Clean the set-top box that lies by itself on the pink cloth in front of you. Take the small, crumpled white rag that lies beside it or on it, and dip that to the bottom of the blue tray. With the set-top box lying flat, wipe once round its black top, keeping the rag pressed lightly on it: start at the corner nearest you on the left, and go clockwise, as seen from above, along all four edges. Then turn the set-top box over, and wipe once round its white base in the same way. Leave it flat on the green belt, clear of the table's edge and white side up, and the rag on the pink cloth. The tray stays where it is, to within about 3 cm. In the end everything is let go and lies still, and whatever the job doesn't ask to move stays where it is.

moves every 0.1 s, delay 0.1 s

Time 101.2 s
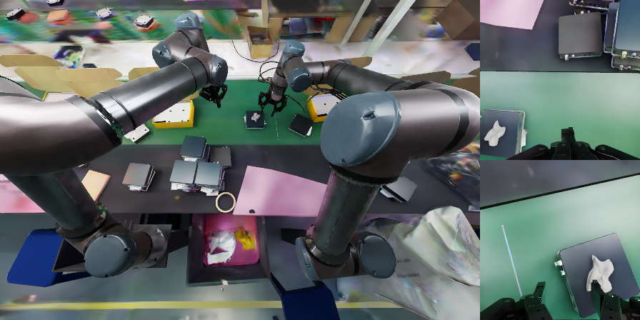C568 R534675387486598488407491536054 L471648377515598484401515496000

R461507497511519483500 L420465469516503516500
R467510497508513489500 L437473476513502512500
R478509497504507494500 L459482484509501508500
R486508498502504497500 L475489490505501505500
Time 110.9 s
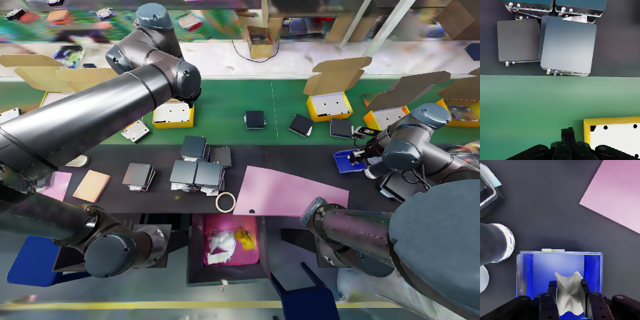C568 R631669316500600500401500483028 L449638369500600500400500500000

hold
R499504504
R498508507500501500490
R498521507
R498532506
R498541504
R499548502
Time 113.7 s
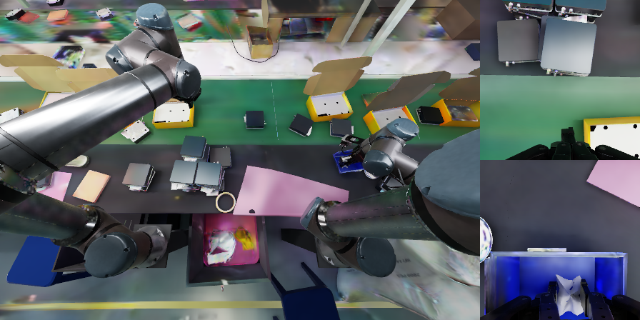C568 R630687318500600500401500484028 L449638369500600500400500500000

hold
R500498499
R500497499
R499496499
R500496499
R500497500
R500497500
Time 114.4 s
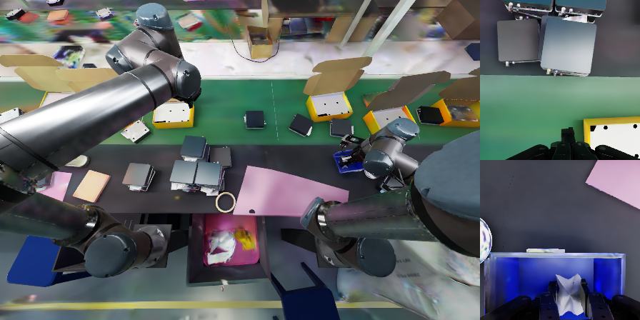C568 R630687318500600499401499484028 L449638369500600500400500500000

R501498501
R501498501
hold
hold
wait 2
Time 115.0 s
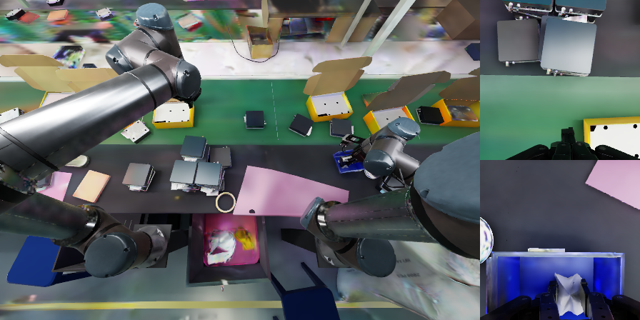C568 R630686318500600500401500484028 L449638369500600500400500500000

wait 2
R500492499
R500482499
R500463500
R500446500
R494439503500498500490
R488438505500496500490
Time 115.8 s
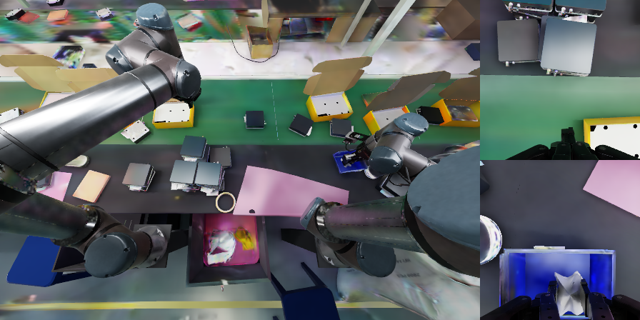C568 R630677318500600500401500484028 L449638369500600500400500500000

R468453514500490500490
R450469523500484500490
R429484534500476500490
R413495542500470500490
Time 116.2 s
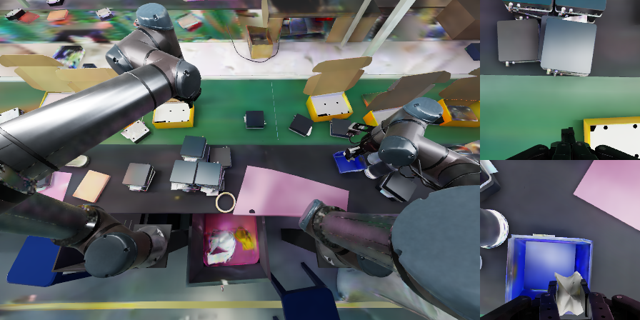C568 R622666322500600500403500475028 L449638369500600500400500500000

R402501547500466500490
R396505549500463500490
R392506551500461500490
R391507552500460500490
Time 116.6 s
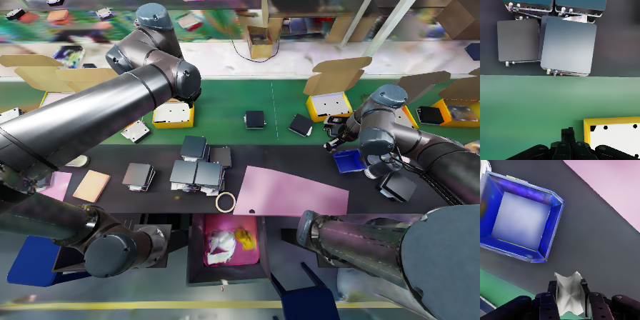C568 R599666334500600500414500449028 L449638369500600500400500500000

R390507552500460500490
R389507552500460500490
R389507552500460500490
R389508552500460500490
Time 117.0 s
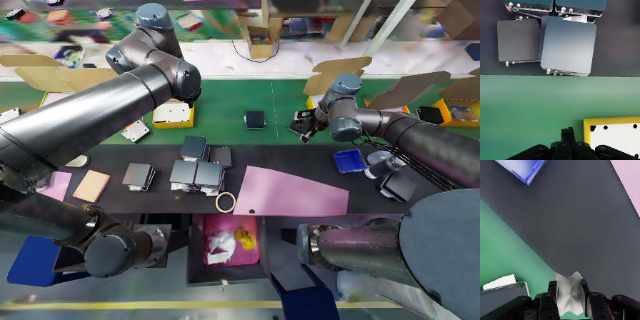C568 R573667347500600500436500423028 L449638369500600500400500500000

R389508551500460500490
R389508551500460500490
R389509551500461500490
R389510551500462500490
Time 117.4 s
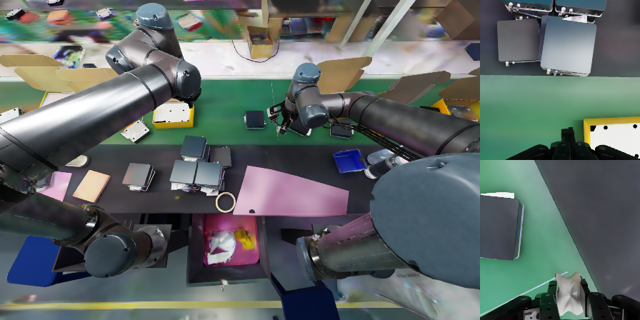C568 R547669360500600500464500407028 L449638368500600500400500500000

R395518548500468500490
R401526545500474500490
R421529536500483500490
R438529528500489500490
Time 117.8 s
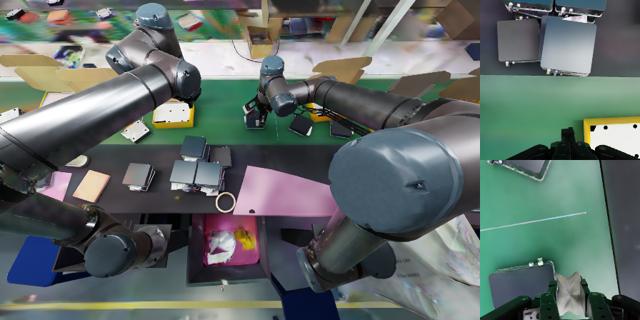C568 R523673372500600500489500401028 L449638368500600500400500500000

R460522518500494500490
R476515510
R487509505
R493505502
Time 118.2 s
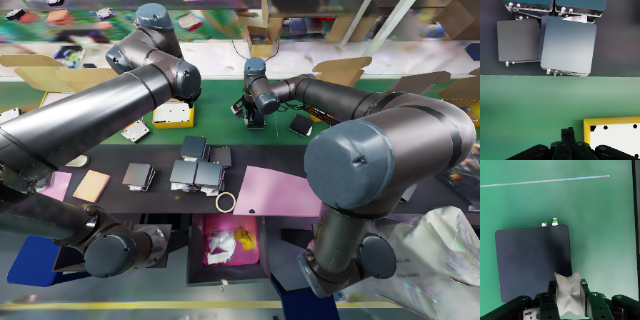C568 R514678376500600500494500400028 L449638368500600500400500500000

R497503501
hold
hold
R502499499
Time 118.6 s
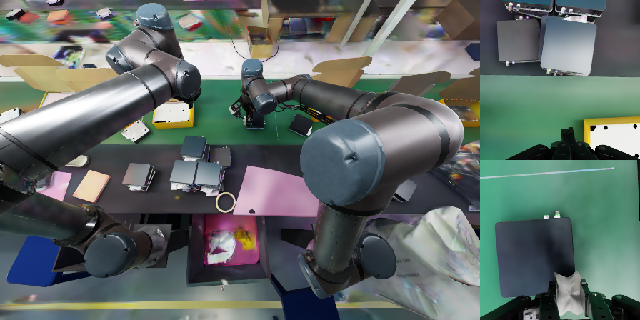C568 R512679377500600500495500400028 L449638368500600500400500500000

R502499499
R502499499
R502498499
R502498500
hold
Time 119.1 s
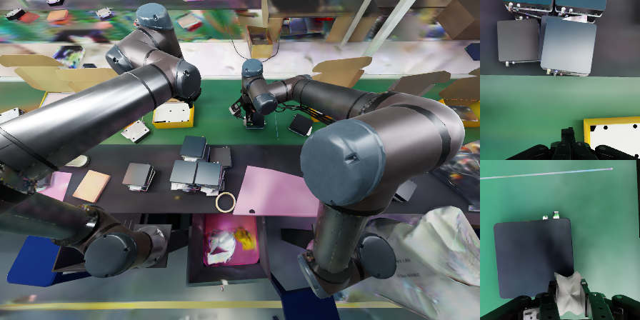C568 R513679376500600500494500400028 L449638368500600500400500500000

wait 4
R499505502
R498510503
R498512503
R498513503
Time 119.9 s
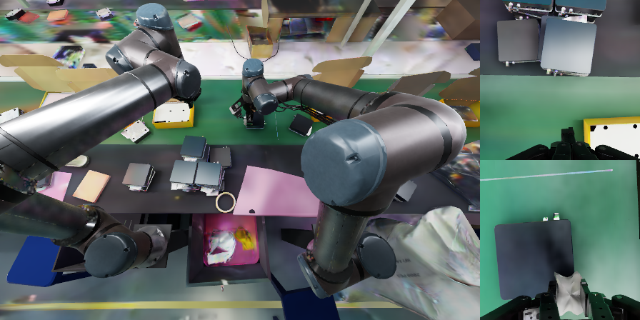C568 R513679377500600500494500400028 L449638368500600500400500500000

R499510502
R499508501
R499506501
R499504500
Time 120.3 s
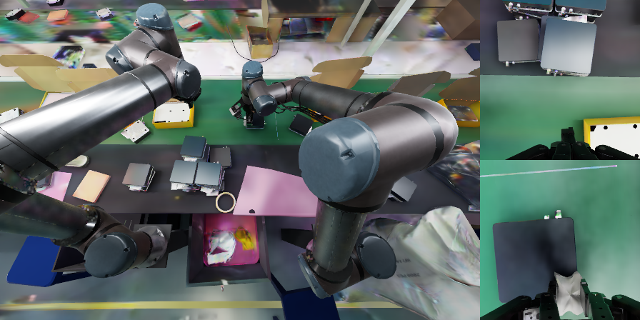C568 R513681377500600500494500400028 L449638368500600500400500500000

R499503504
R499502509
R499503515
R499503519
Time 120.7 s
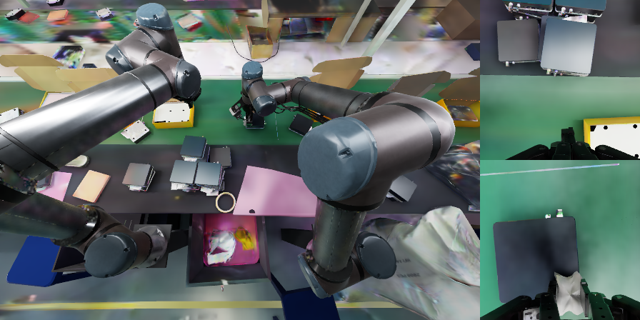C568 R513682378500600500494500400028 L449638368500600500400500500000

R500504522
R499504522
R499504523
R499504523
